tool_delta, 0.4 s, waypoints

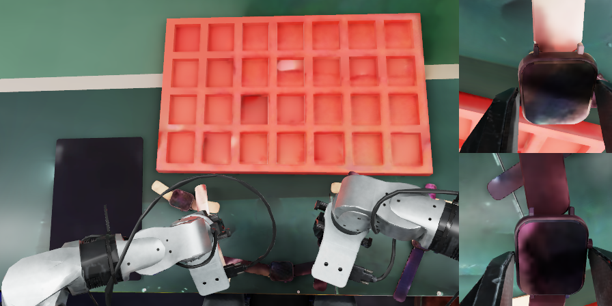R 98 720 36, -10 97 -20, -93 -2 36, 35. L -108 747 51, 0 99 15, -96 4 -28, 35. Camera 845, -9 97 24, 100 9 0

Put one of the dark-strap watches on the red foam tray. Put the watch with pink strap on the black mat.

R438510469484499554465 L454559494499490515465
